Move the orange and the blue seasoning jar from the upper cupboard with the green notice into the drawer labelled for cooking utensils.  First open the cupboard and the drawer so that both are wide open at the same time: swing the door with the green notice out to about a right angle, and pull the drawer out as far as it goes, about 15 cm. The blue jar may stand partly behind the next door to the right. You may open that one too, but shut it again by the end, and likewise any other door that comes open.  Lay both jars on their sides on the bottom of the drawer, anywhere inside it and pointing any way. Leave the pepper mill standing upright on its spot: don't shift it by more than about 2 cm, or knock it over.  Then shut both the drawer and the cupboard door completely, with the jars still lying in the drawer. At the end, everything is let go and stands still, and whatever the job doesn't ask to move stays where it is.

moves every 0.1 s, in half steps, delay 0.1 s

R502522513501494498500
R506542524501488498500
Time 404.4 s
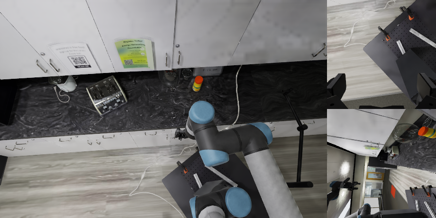C566 R532706305502600496600498492085

R513584547503476497500
R518622565504464495500
R523656585507454495500
R528682597508448494500
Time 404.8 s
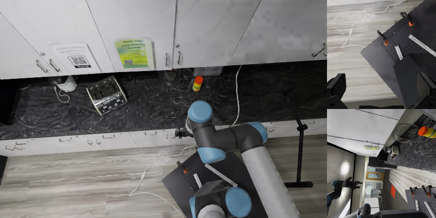C566 R533714310503600497600497501085

R530698604508444494494
R532706608509442492494
R532710608509440492493
R533712606508440491490
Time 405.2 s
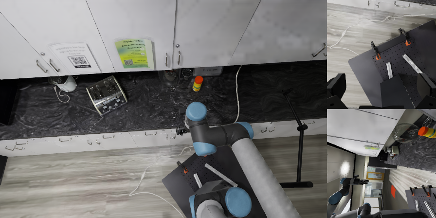C566 R536736323505600502597494523083

R533714604508438491494
R534716599508438491500
R533720594508440491500
R534722587509440492500
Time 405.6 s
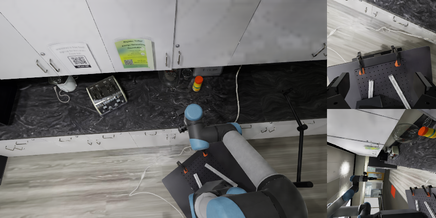C566 R539761337507599508588490547076

R535724579508440494500
R535726574508440494500
R535730567506440492500
R536732559506442492500
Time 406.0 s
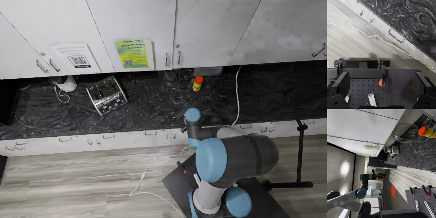C566 R543788348508599514573485567076

R536734554509442492500
R537734549508444494500
R536736541508444494495
R537736534508444494495
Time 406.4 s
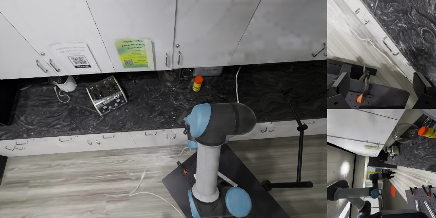C566 R548815356507598519554480582076

R538738527508446494494
R539738519508446494490
R538740511508446494500
R537740505508448494500
